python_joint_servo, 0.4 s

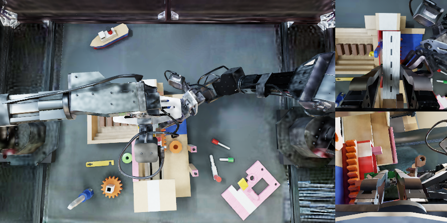R joints -27 32 31 118 82 -61, 33 10 125, -56 82 7, 14 0 99, 13. L joints 8 14 -3 -1 79 93, 61 44 167, -1 -2 -100, 7 -100 1, 31. Camera 0 1 699, 12 0 -99, 1 -100 0
right.servo_j([-0.477, 0.562, 0.545, 2.064, 1.428, -1.058])
right.gripper.move(0.013)
left.servo_j([0.148, 0.240, -0.061, -0.022, 1.371, 1.625])
left.gripper.move(0.031)

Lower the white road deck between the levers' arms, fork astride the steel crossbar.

right.servo_j([-0.473, 0.562, 0.546, 2.063, 1.424, -1.059])
right.gripper.move(0.000)
left.servo_j([0.147, 0.244, -0.032, -0.021, 1.349, 1.622])
left.gripper.move(0.000)
